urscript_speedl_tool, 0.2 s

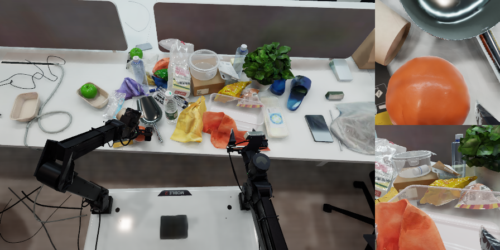R 235 757 437, -9 3 100, 99 10 9, 88. L -230 866 487, 4 90 44, 100 0 -10, 87. Camera 925, 0 85 53, 100 -1 0

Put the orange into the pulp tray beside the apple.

speedl(in_tool([0.000, 0.000, 0.000, 0.00, 0.00, 0.00]), a=5) # right
rq_move(0) # right
speedl(in_tool([-0.002, 0.003, 0.029, 0.00, 0.00, 0.00]), a=5) # left
rq_move(0) # left
